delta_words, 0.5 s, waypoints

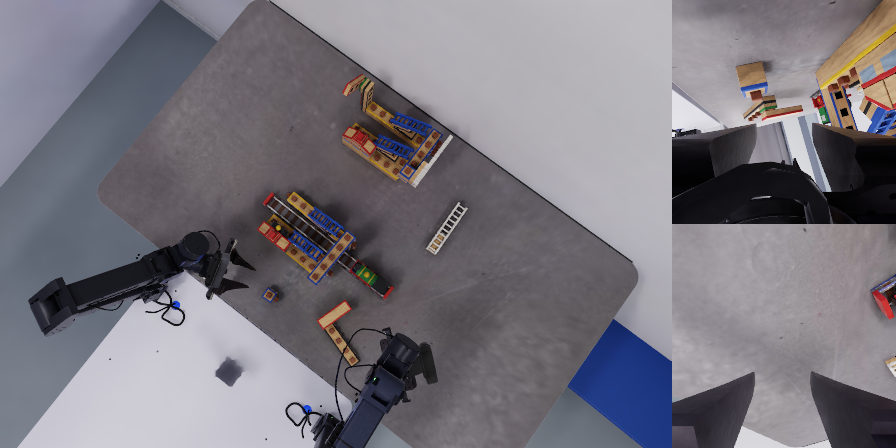R 152 1347 -151, 33 94 9, -23 -1 97, 46. L -243 1435 49, 84 48 -26, 42 -26 87, 45. Camera 1526, -1 99 13, 100 1 0

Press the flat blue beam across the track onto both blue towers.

R right 3 up 2 tipright 1 close 1 L right 20 down 29 near 25 tipnear 11 cw 7 tipleft 7 open 1
